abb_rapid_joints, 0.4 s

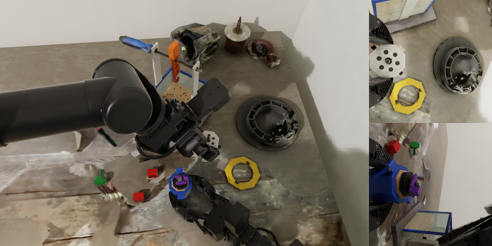R joints -2 -23 44 -98 -12 -1 11, 386 106 34, 54 82 -18, 83 -55 0, 53. L joints 88 138 81 -104 106 48 25, 484 57 111, 34 -34 -87, -72 -69 -1, 52. Camera 150 59 777, 50 8 -86, 15 -99 0
T_ROB_R: MoveAbsJ [-1.8,-23.1,44.5,-97.8,-12.5,-1.1,11.5], vmax, fine, tool0;
T_ROB_R: g_MoveTo 53.0;
T_ROB_L: MoveAbsJ [88.3,138.1,80.8,-104.0,106.1,48.1,25.0], vmax, fine, tool0;
T_ROB_L: g_MoveTo 51.8;

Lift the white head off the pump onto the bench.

T_ROB_R: g_MoveTo 12.3;
T_ROB_L: MoveAbsJ [93.7,141.6,77.4,-97.9,97.1,43.2,18.7], vmax, fine, tool0;
T_ROB_L: g_MoveTo 10.2;
